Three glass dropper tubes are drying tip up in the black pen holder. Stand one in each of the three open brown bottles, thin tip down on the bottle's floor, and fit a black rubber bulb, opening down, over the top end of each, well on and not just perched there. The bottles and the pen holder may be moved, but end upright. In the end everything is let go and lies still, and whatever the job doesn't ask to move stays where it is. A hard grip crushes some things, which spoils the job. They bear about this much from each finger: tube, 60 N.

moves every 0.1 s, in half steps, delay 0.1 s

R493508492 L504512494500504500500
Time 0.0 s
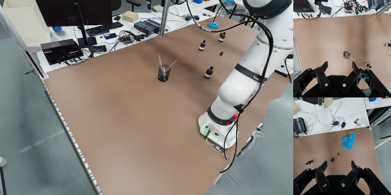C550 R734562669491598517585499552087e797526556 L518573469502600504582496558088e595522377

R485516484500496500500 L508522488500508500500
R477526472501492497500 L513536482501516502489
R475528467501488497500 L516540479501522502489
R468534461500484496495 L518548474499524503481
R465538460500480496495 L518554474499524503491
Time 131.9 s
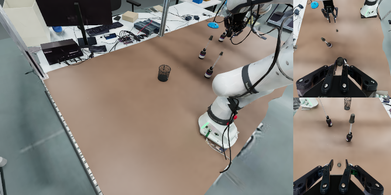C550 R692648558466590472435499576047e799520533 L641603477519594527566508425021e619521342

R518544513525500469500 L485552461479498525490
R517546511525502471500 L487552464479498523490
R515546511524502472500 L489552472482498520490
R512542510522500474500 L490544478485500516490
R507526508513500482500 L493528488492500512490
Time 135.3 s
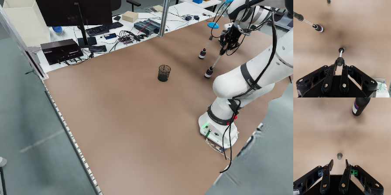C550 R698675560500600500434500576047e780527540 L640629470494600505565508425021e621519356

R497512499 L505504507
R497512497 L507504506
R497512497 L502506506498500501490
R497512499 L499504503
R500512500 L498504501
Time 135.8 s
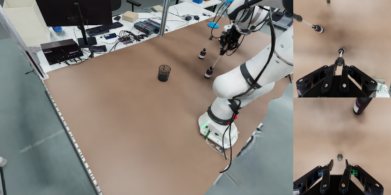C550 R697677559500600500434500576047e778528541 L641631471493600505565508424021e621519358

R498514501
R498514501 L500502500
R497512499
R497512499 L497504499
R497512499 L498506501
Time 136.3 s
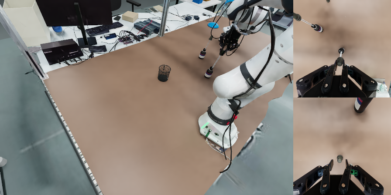C550 R697680559500600500434500576047e776530542 L641631470493600504565508424021e621519359

R500512500 L498504501
R498512501 L498504501
R498512501 L497504499
R498512501 L497506499
R498514501 L498508501
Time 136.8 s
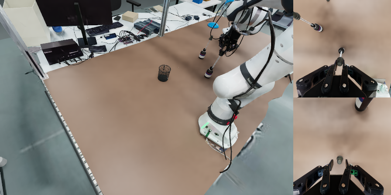C550 R697683559500600500434500576047e774531543 L641632470493600504565508425021e621519359

R498512501 L501510502
R497510499 L501508502
R497506499 L501508502
L499508503
L499512503
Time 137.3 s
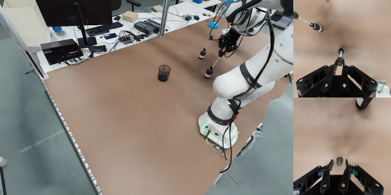C550 R697685559500600500434500576047e772532544 L640634470493600504565508424021e621519360

L501514502
L501512502
L501510502
L499512503
L499512503
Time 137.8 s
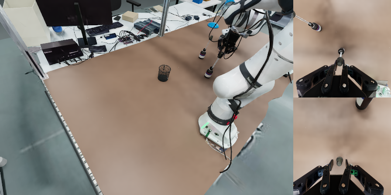C550 R697685559500600500434500576047e772532544 L640637471493600504565508424021e620519362

L501514502
L501512502
L500514500
L497518499
L500500500
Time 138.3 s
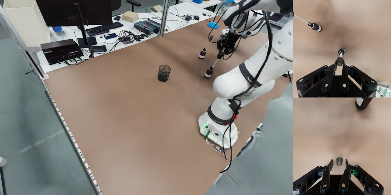C550 R697685559500600500434500576047e772532544 L641639471493600505565508425021e620519363

L500500500
hold
hold
hold
hold
R500500500500500500460 L500502500502500499521
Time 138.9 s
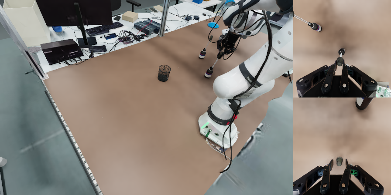C550 R697685559500600500434500576047e772532544 L640639472493600505565508425021e620519364

R500500500500500500460 L500502500502500499521
R500500500500500500460 L500502500500500500521
R500500500500500500466 L500498500500500500512
R500500500500500500476 L501496502
R500500500500500500479
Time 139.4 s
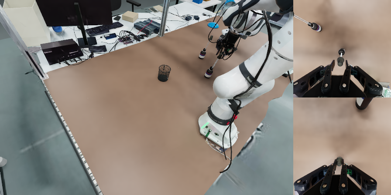C550 R697685559500600500434500576021e773532543 L640639472493600505565508425042e620519364

R500500500500500500479
R500500500500500500479
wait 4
R500488500 L501488497
R500474500 L501476497
R503454501 L503460497
R504446500 L503456497
R513438518499504498490 L503446497499500498518
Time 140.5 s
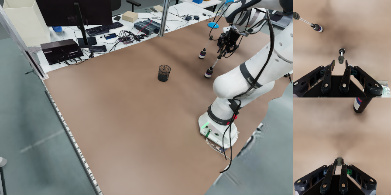C550 R697679560500600501435499576020e777529542 L641634471493600506565509425041e621519360

R519434533499506498490 L502438495499500498518
R525430550500516500490 L502434495497500499539
R529434553500524500490 L503436497497500497530
R530446551500526500490 L502452499497500497526
R527452548502524499490 L500462500497502497517
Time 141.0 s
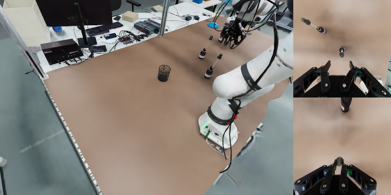C550 R701664570500600502444499583020e788524538 L641619471494600505565508425071e622520354

R520466535502518499490 L503476497497502499507
R520464537502518499490 L502478499
R521460543500522500490 L500478500499500496500
R520460542500518500490 L502480499
R520460537500518500490 L500482500
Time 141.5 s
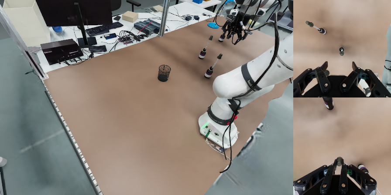C550 R707653583500600503464497593020e796521536 L641611471496600503565505424088e621520352

R520460537500522500490 L502486499
R519460540502518499490 L502488499497500499500
R519460540502518499490 L499488498
R519462540502522499490 L500488500
R522462541500518500490 L501490502499500498500
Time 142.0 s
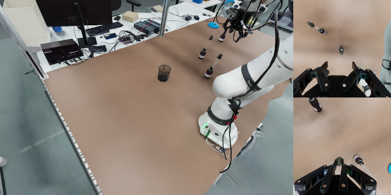C550 R712643593500600505482495598020e802520535 L641608470497600502565504424088e621520352

R521458539500518500490 L502492499
R519460538500520500490 L500492500499500496500
R519462538500518500490 L500492500
R521462539502518499490 L500492500
R522460541503522501490 L502494499
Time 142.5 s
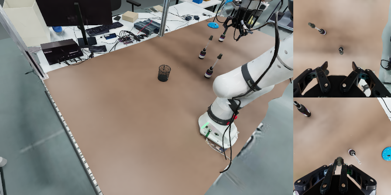C550 R717633604501600506500494600020e805520534 L641606471499600502565502424088e621520352

R520460537503518501490 L502496499
R521460539500520500490 L500496500497500499500
R519462540500524500490 L500494500
R514472531500516500490 L501496502
R512480525500514500490 L501498502
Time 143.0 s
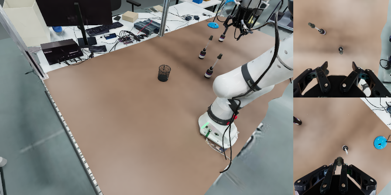C550 R722624616501600507520493598020e807519534 L641605470499600501565502424088e621520352

R511486524501518502490 L501500502
R513482529503516501490 L501498502
R512498519500510500490
R504512511 L501498502
R504514511500502500490
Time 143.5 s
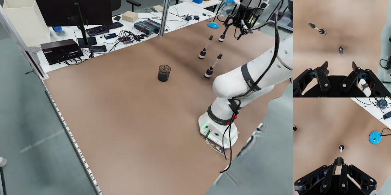C550 R725621621501600508532492594020e807520535 L641604470499600501565501424088e621520352

R501512508 L500498500
R499510498
R500514496
R499512498
R499510498
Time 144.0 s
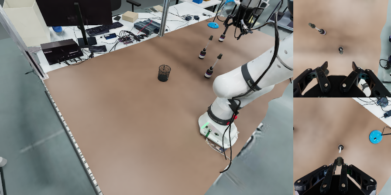C550 R726625623501600509533492594020e806520536 L641604470499600501565501424088e621520352

R497512499
R499510498
R499506498
hold
hold
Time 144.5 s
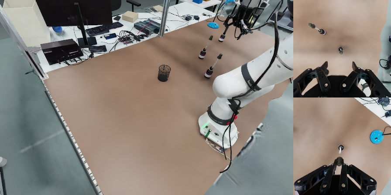C550 R725627623501600509533492594020e805520537 L641604470499600501565501424088e621520352

hold
R494500502
R489502504
R489504504
R489506504
R489506504
R491504504
R489504504
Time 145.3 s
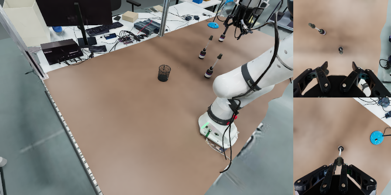C550 R723628623501600509533491594020e803520538 L641604470499600501565501424088e621520352

R489504504
R489504504
R489506504
R489504504
R491504504
